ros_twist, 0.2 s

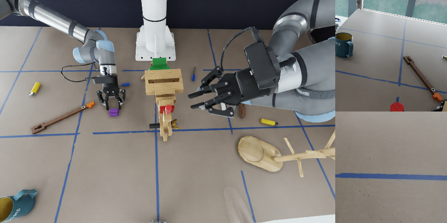R 468 -228 19, 77 2 -64, 2 -100 0, 61. L 627 105 369, 2 -85 -53, -98 -11 15, 28. Camera 807 5 703, -41 7 -91, 6 100 5

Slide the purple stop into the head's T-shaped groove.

right_twist: {linear: {x: -0.002, y: 0.001, z: -0.001}, angular: {x: 0.00, y: 0.00, z: 0.00}}
right_gripper: {position: 0.022}
left_twist: {linear: {x: 0.000, y: 0.000, z: 0.000}, angular: {x: 0.00, y: 0.00, z: 0.00}}
left_gripper: {position: 0.028}
